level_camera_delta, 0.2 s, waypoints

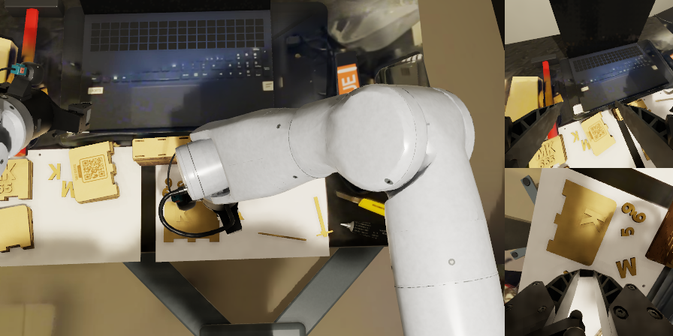R -51 1073 213, -1 100 0, -34 0 94, 18. L -291 908 337, 16 83 53, 96 -2 -27, 83. Camera 1092, 0 97 25, 100 0 0

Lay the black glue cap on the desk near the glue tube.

R502478501500502499482
